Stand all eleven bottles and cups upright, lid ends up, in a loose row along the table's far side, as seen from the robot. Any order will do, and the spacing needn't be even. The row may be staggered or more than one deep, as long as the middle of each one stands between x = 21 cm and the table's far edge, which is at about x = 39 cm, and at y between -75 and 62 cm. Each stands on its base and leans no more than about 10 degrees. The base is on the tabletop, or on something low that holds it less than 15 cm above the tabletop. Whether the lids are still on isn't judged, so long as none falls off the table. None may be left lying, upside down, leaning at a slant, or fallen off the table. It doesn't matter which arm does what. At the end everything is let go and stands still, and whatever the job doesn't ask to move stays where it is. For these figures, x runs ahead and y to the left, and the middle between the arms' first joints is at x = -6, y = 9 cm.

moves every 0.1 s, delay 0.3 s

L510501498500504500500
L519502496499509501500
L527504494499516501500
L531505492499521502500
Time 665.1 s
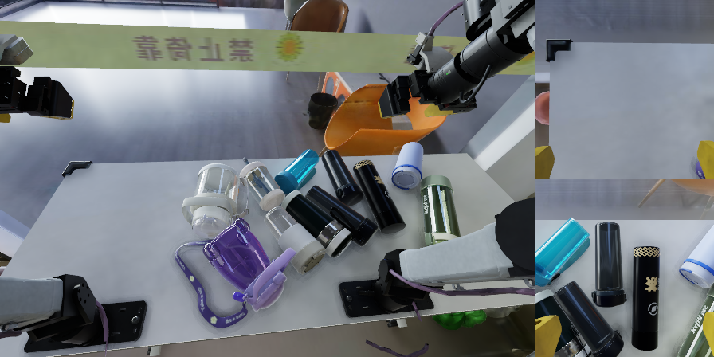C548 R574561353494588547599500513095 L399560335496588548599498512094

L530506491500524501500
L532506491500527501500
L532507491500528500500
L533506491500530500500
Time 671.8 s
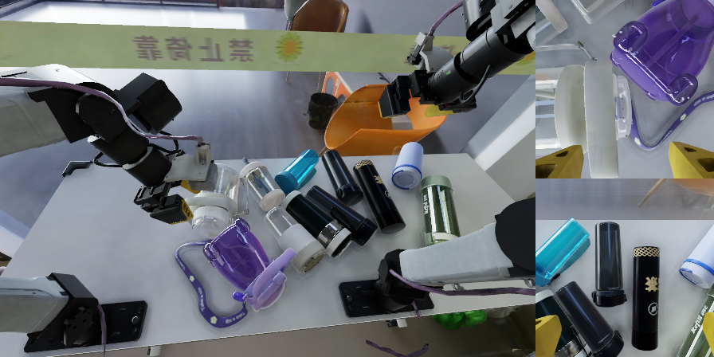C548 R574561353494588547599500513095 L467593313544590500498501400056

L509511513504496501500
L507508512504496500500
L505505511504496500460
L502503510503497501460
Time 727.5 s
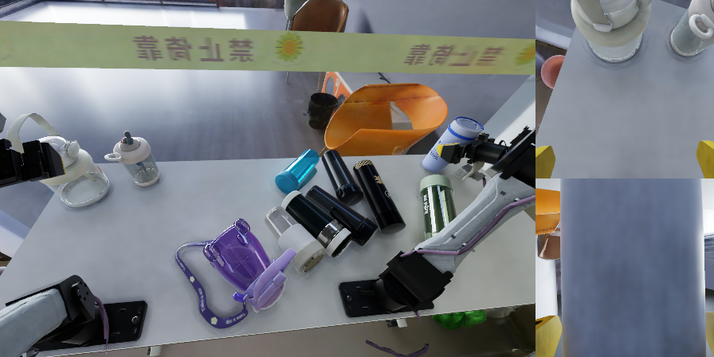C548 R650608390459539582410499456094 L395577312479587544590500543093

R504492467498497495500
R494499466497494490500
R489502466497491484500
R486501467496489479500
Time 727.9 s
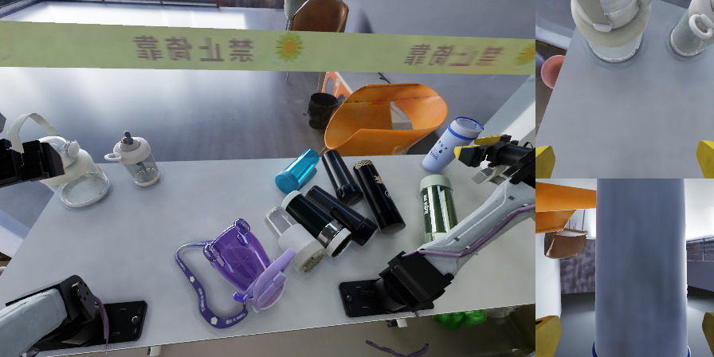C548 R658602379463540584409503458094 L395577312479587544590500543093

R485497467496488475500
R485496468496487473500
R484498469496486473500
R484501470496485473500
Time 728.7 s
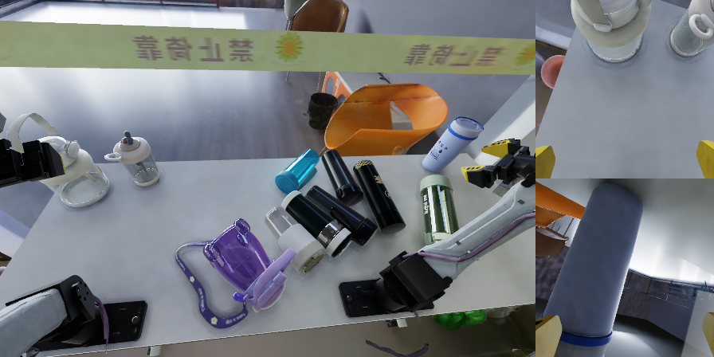C548 R651604363465557574430537439094 L395577312479587544590500543093

R481503472494480476500
R480503472493479477500
R480503473493479477500
R479502474493478478500
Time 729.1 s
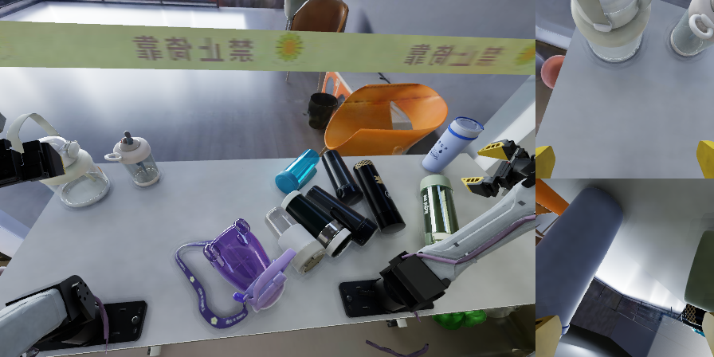C548 R647604358467566568448548429094 L395577312479587544590500543093

R478501475493478478500
R479500475494478479500
R478500477493477479500
R479500478494476479500
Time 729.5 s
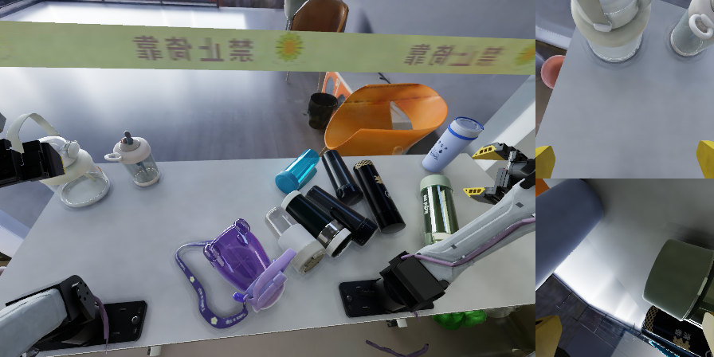C548 R642605350471575559475554420094 L395577312479587544590500543093

R479499479494476479500
R480499478494476480500
R482498479494476479500
R483498479494475479500
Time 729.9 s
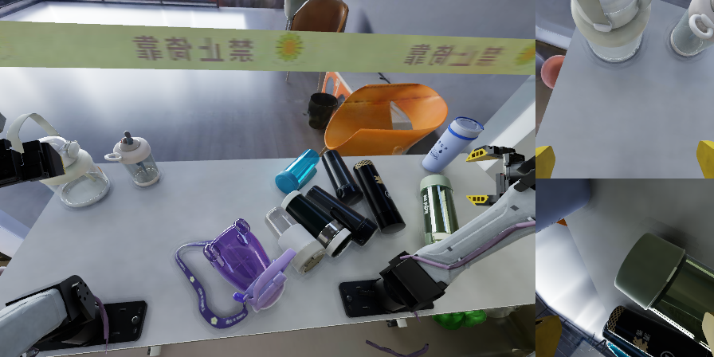C548 R637604346475581553499554416094 L395577312479587544590500543093

R483498479494475479500
R485498479494476479500
R487498479495476479500
R488497480495476479500
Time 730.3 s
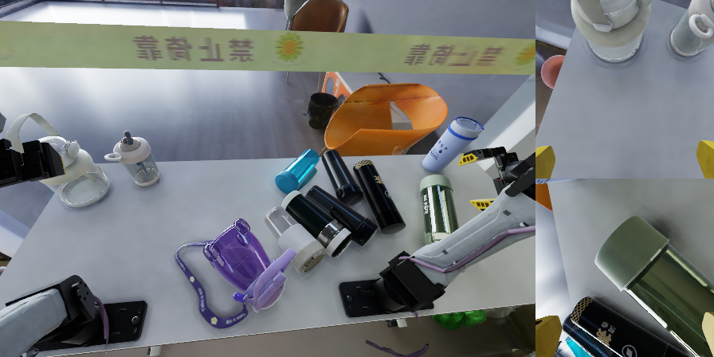C548 R633603341480587546527550417094 L395577312479587544590500543093

R489498480494476479500
R490498481494475479500
R490499481494475480500
R491499480494476480500
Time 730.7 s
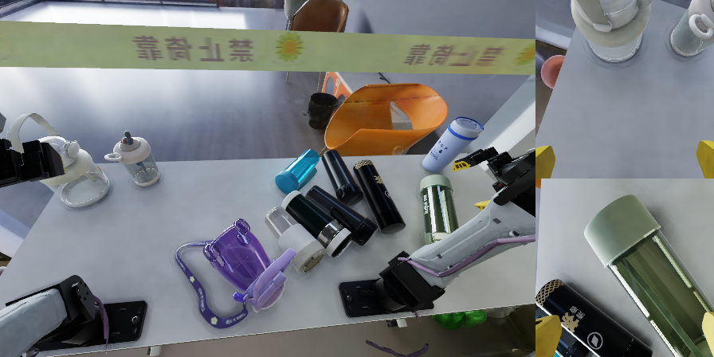C548 R628601336488591540555539426094 L395577312479587544590500543093

R492500481494476480500
R492500481493476480500
R495500486494482484500
R496502487494483485500
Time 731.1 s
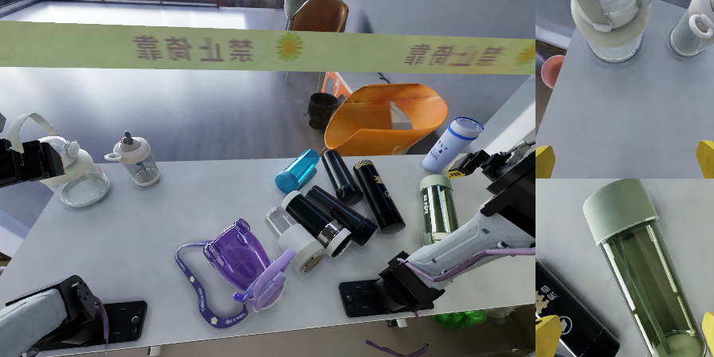C548 R625600331496593536575526439094 L395577312479587544590500543093

R497503488494484486500
R496504488494485487500
R497505490495486488500
R499507491495487488500
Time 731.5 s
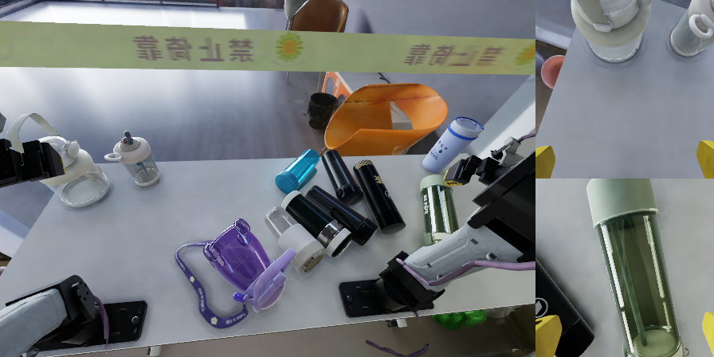C548 R624600329502594533585516450094 L395577312479587544590500543093

R499509493495488489500
R500506494495491491500
R501503496496494493500
R501501496497497495500
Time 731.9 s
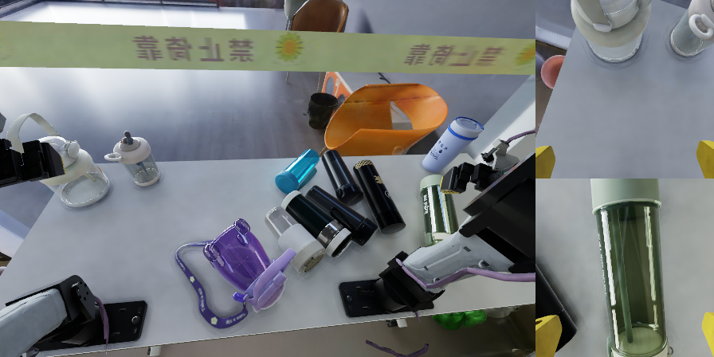C548 R622602327507595532591507460094 L395577312479587544590500543093

R500501496497498496500
R499502496497498497500
R499502496497498497500
R498502496497498498500
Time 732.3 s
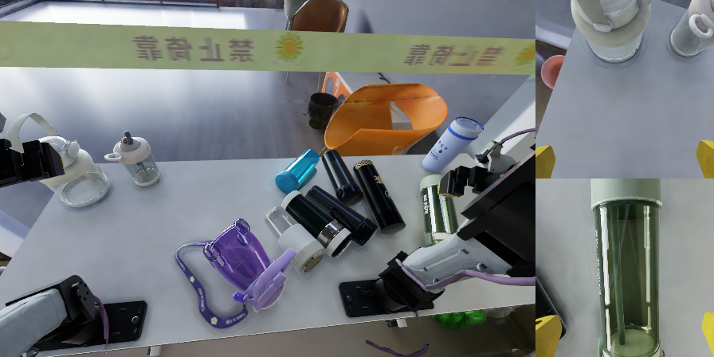C548 R623602327509595531593503463094 L395577312479587544590500543093

R498502495497499498500
R498502495497499498500
R498502495497499498500
R498502495497499498500
R498502495497499498500
R499501496497499498500
R499501498
hold
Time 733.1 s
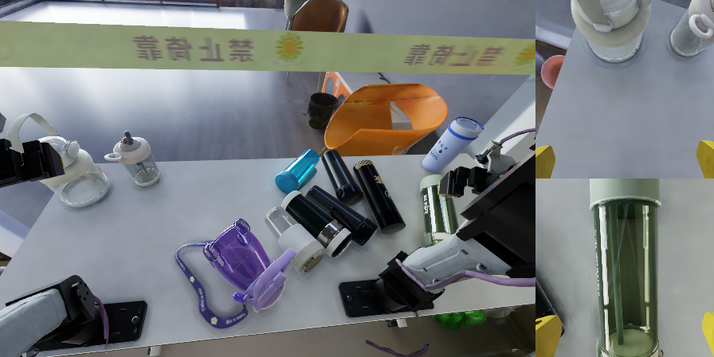C548 R623602327510595530593502463094 L395577312479587544590500543093

hold
hold
hold
R500514504
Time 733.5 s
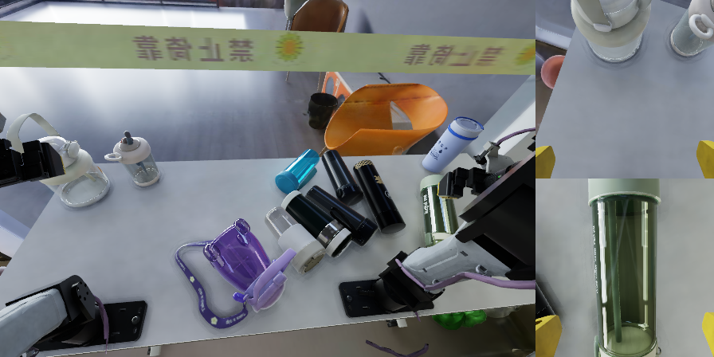C548 R623602326511595529593500464094 L395577312479587544590500544093

R500528508
R500535511
R505536514
R510532515501503499500
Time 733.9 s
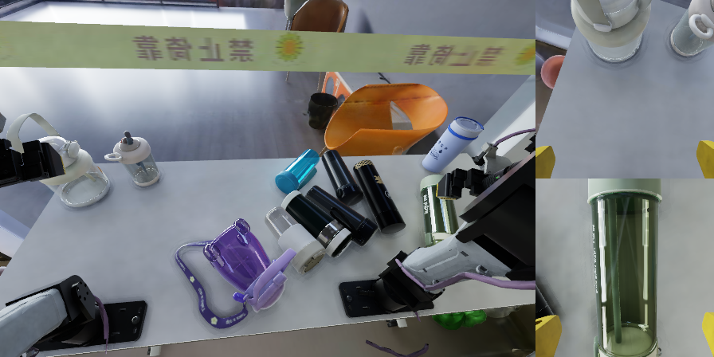C548 R622606327510595528594500466094 L395577312479587544590500544093

R512529515502504498500
R511519512502504498500
R510516510502503498500
R509514509502503499500
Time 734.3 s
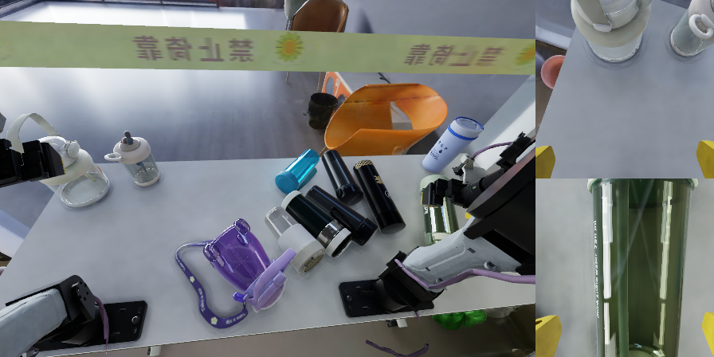C548 R621618330509596527594500466094 L395577312479587544590500544093

R506516508
R504514506
R504512506
R504511505
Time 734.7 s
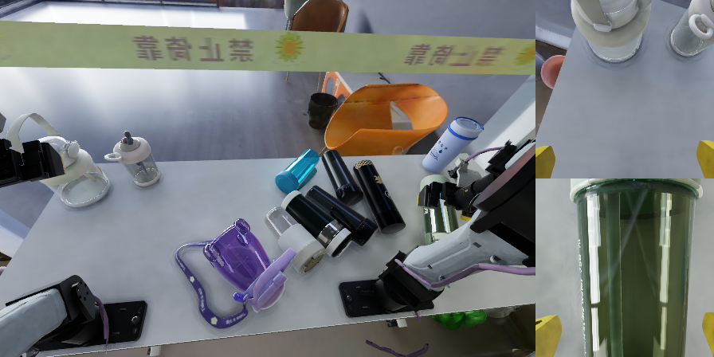C548 R623621331511595528594499465094 L395577312479587544590500544093

R504513504
R503511503
R502510503
R502509503
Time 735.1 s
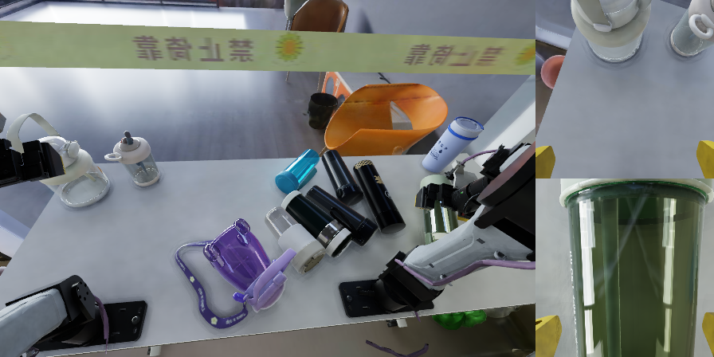C548 R624624333511595529594499465094 L395577312479587544590500544093

R502509503499502501460
R501508502499502501460
R501506501499502501460
R501506501499502502460
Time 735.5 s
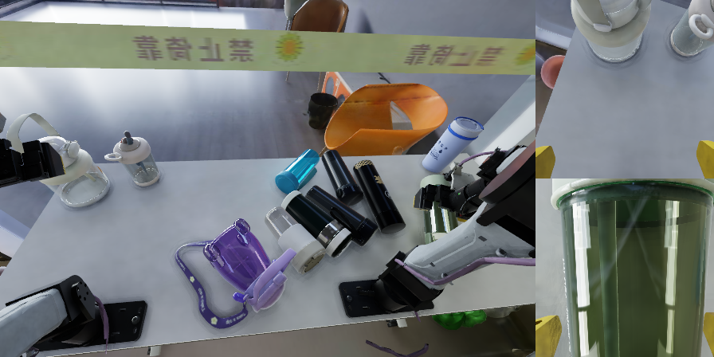C548 R624626333512595529594499465077 L395577312479587544590500544093

R501506501500502502460
R501506501500502502460
R501506501
R501506501
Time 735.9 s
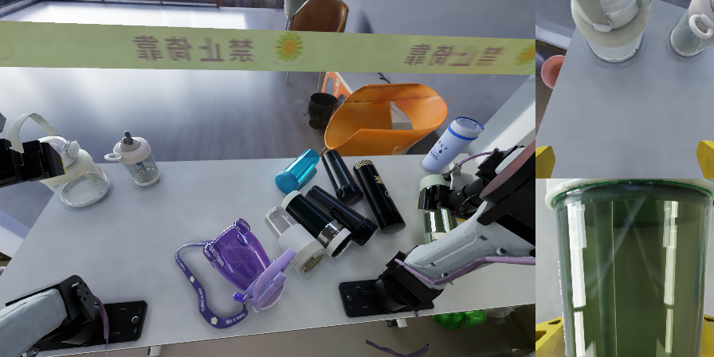C548 R624626333512595529594498465073 L395577312479587544590500544093

R501506501
R501506501
R501505501
R501505501
R501505501
R501505501
R501482501
R502460501501502501490
R505453505504508505490
R509452511508513507490
R507463513509518512490
R505474512509520516490
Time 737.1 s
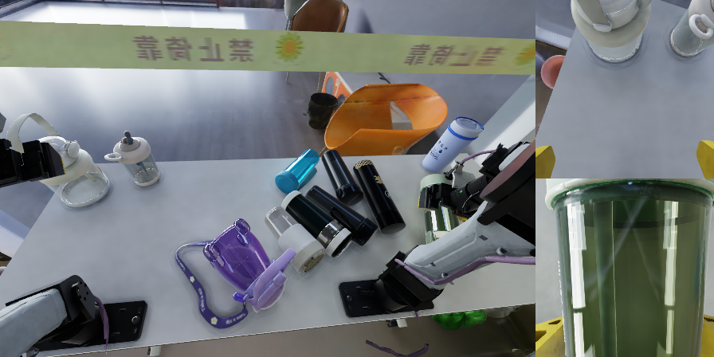C548 R624621334510596527593500464073 L395577312479587544590500544093

R504482512509521519490
R505485513509522519490
R506484514510522519490
R508482516510522518490
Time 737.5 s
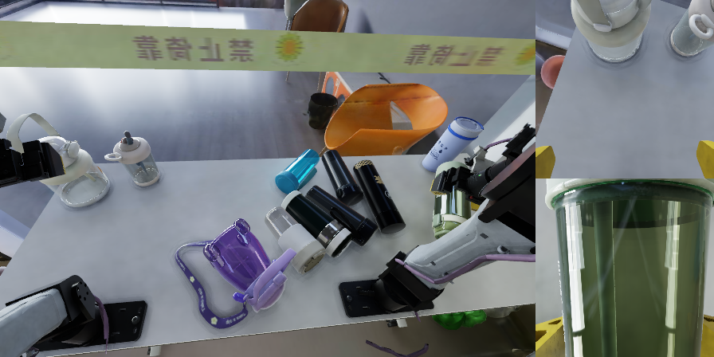C548 R627613337505595532585513449073 L395577312479587544590500544093

R510481516510522518490
R510481517510522518490
R511481516510522519490
R511482516510522519490
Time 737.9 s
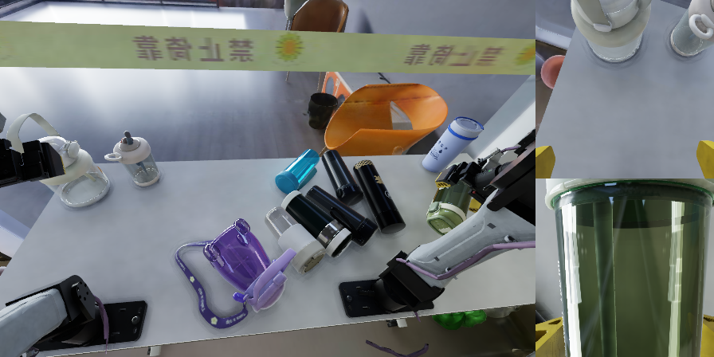C548 R629612340496593537568530433073 L395577312479587544590500544093

R512482516510522520490
R512481516510522520490
R513480516510522520490
R514480516510521520490
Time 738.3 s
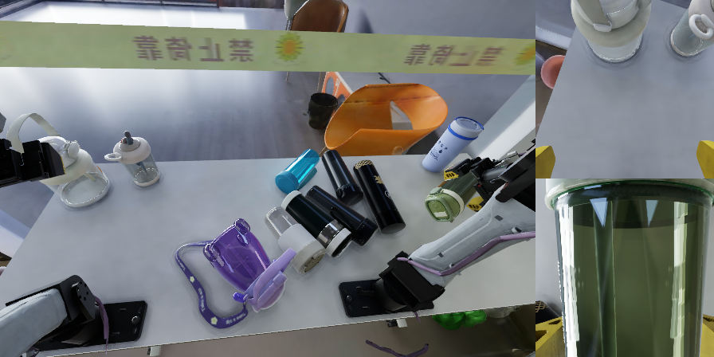C548 R633611344490589544546543423073 L395577312479587544590500544093

R516479515510521520490
R516479515510521520490
R517479515510521521490
R518478515510520521490
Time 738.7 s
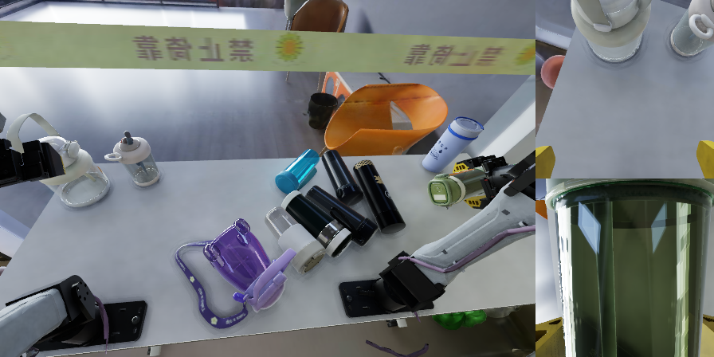C548 R638610347485584552520554418073 L395577312479587544590500544093

R519477515511520521490
R520477515511520521490
R520476515511520522490
R521475515511519522490
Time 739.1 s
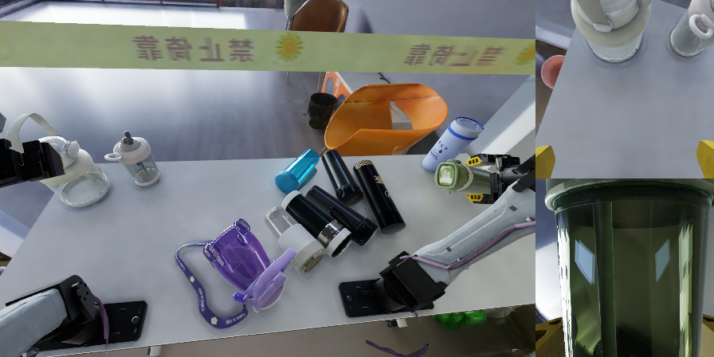C548 R644608350482578559493559420072 L395577312479587544590500544093

R522474515512519522490
R522474515512519523490
R522473515512518523490
R523472516512517523490
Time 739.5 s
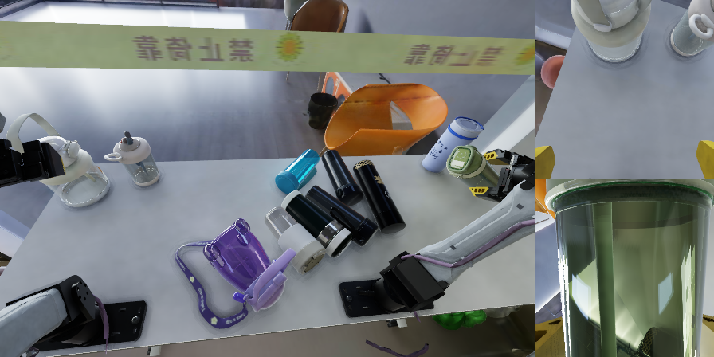C548 R652606354480570568463559429072 L395577312479587544590500544093

R524472517512516523490
R523471517512516524490
R522471517512515525490
R521470517513514525490
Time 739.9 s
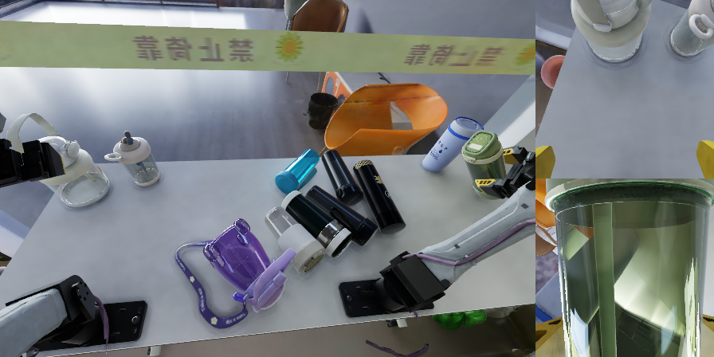C548 R658604357480563575442554439072 L395577312479587544590500544093

R521469517513513525490
R520469517513512525490
R519469517512511526490
R518470517512510525490
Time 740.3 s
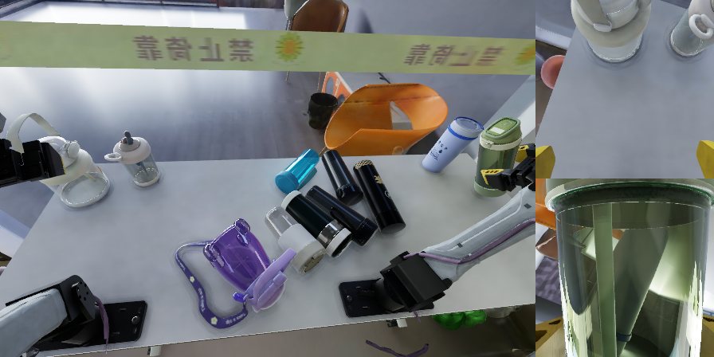C548 R664601362479554582422541453072 L395577312479587544590500544093

R513472512511507519490
R510474511511505518490
R509474510510504517490
R510475511510503516490
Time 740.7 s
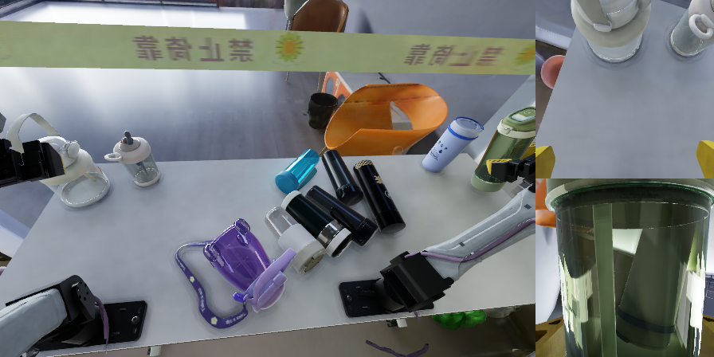C548 R670599367478545587410525464072 L395577312479587544590500544093

R508476509510502512490
R506479507509501510490
R504482507509500509490
R505484507509500509490
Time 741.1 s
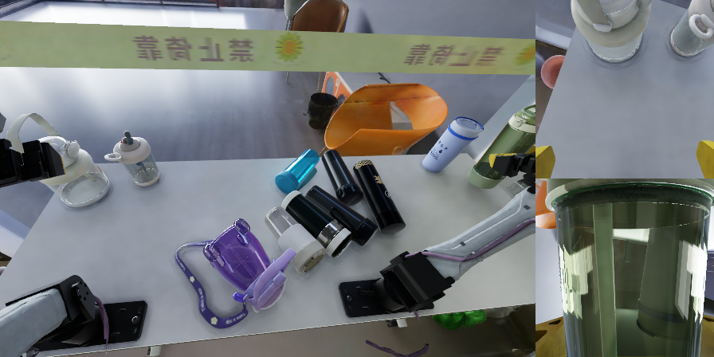C548 R673598369477538589405510471072 L395577312479587544590500544093

R505485508509500510490
R504483506509499507490
R503480504509498504490
R502478502508498501490
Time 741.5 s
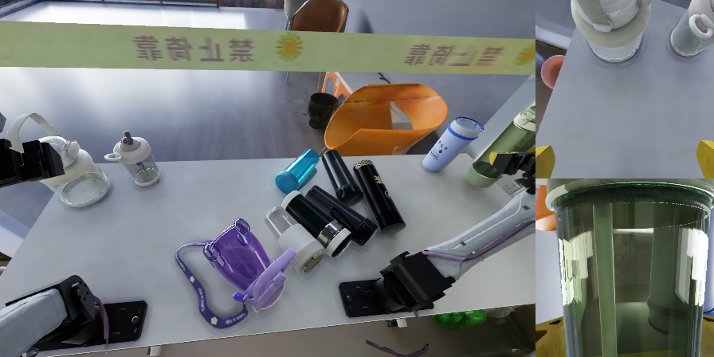C548 R674599371476535590404502473072 L395577312479587544590500544093

R501477502508498500490
R500478501508498500490
R501478501508498499490
R500479501508498499490
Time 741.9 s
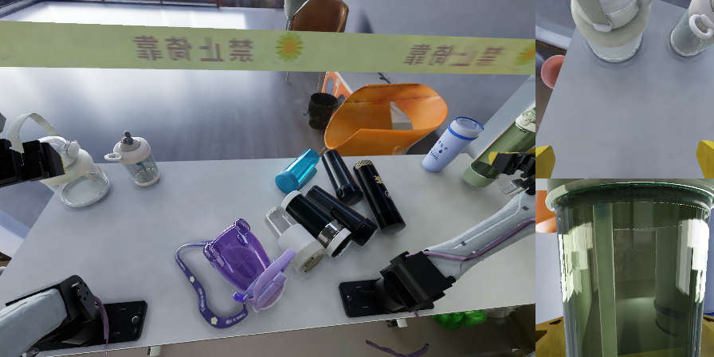C548 R674600371475533591403499474072 L395577312479587544590500544093

R500479501507498499490
R499479501507498500490
R499480500507498500490
R499480500507498500490
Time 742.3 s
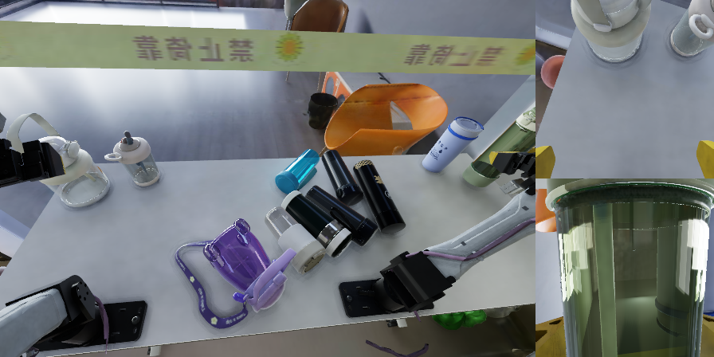C548 R675599371476533591403499474072 L395577312479587544590500544093

R499480500507498500490
R499480500507497500490
R499480500507497500490
R499480500507497500490
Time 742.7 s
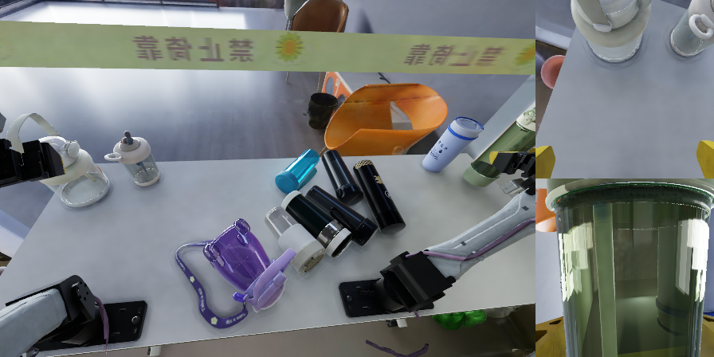C548 R675599371476533591403499475072 L395577312479587544590500544093

R498480501507497499490
R498481501507497499490
R498481500507498499490
R499481500507498499490
R499481500507498499490
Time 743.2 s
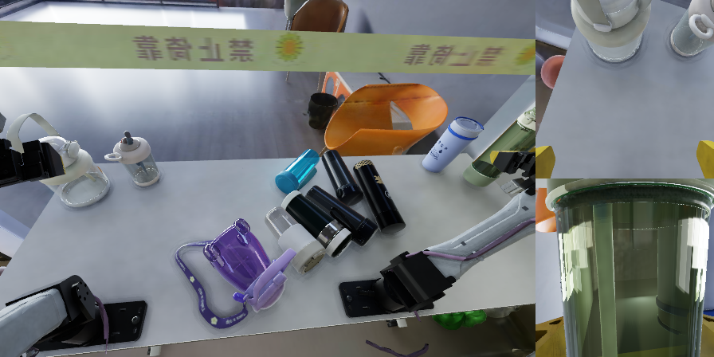C548 R675599371476533591403499475072 L395577312479587544590500544093

R499481500507498499490
R498481500507498499490
R498481500507498500490
R498481500507497500490
R498479499507497500490
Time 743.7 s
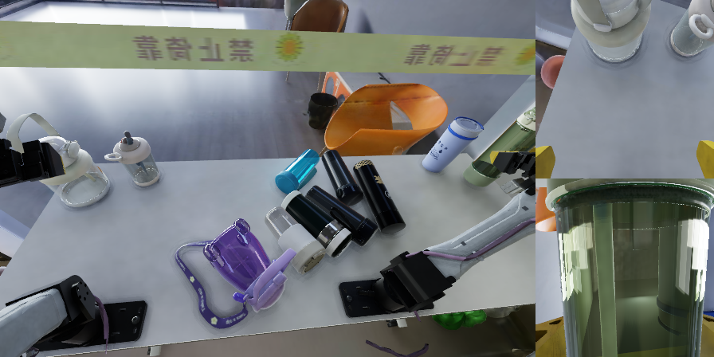C548 R675599372476533591403500475072 L395577312479587544590500544093

R498479499507498500490
R498479500507497499490
R498480500507497499490
R498480500507497499490
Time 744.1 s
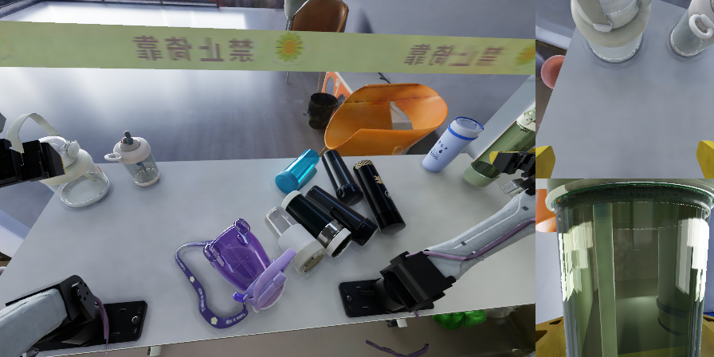C548 R675599371476533591403499475072 L395577312479587544590500544093

R499480500507498499490
R499479500507498499490
R498485500509497500490
R497490500511496500490
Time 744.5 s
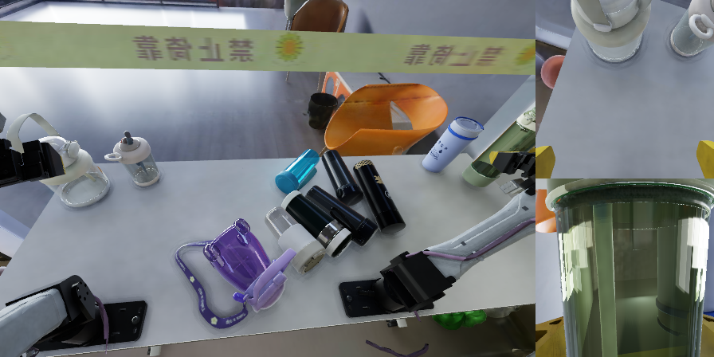C548 R675599371475533591403498475072 L395577312479587544590500544093

R497494500510496501490
R497496501509497500490
R498493501508497500490
R498493500508497500490
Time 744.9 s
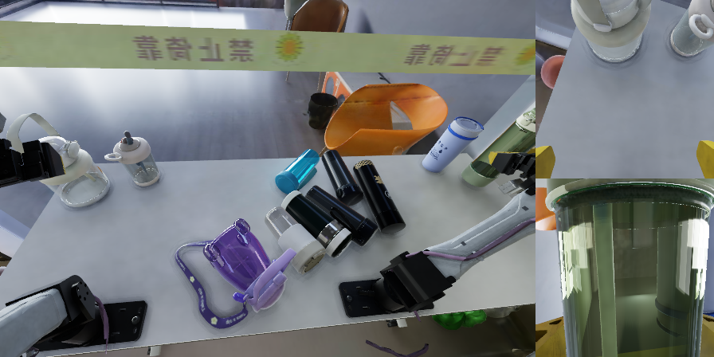C548 R674601372475531592404499474072 L395577312479587544590500544093

R500490500508497499490
R500492500507498500490
R499496500506498501490
R499498500505498502490
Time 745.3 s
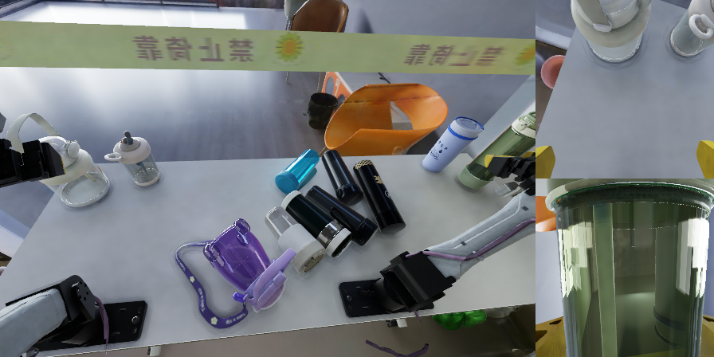C548 R674603372474530592404499473072 L395577312479587544590500544093

R499495500505498501490
R499493500505498501523
R500490499505498501523
R499491499505498501521
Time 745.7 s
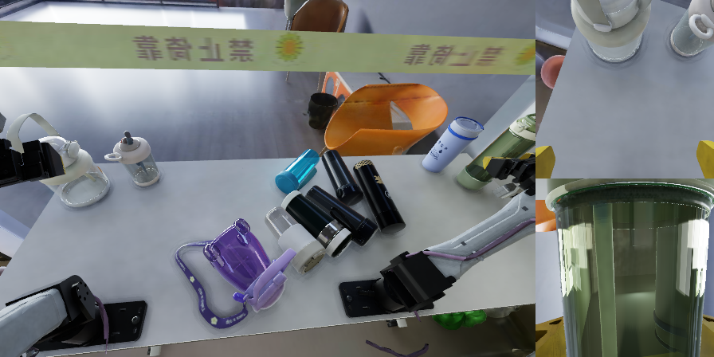C548 R674605372474530592404499473072 L395577312479587544590500544093

R500492499504499501500
R500493499503499501500
R500493499503499501500
R500494499503499501500
